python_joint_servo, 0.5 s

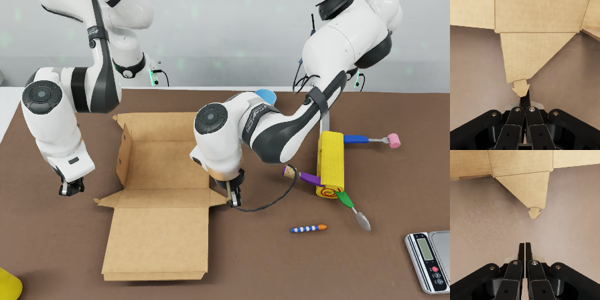R joints -10 13 11 -111 -11 124 -78, 601 -419 95, -1 -13 -99, 100 -6 -1, 4. L joints -16 53 -43 -63 41 96 29, 599 -5 45, -3 17 -98, -99 -13 1, 0. Camera 1064 -33 896, -59 -1 -81, -1 100 0
right.servo_j([-0.176, 0.226, 0.187, -1.942, -0.197, 2.162, -1.364])
right.gripper.move(0.004)
left.servo_j([-0.288, 0.929, -0.755, -1.097, 0.708, 1.679, 0.513])
left.gripper.move(0.000)

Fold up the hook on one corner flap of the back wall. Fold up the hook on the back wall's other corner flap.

right.servo_j([-0.148, 0.303, 0.175, -1.938, -0.278, 2.220, -1.280])
left.servo_j([-0.286, 0.929, -0.757, -1.097, 0.708, 1.679, 0.513])
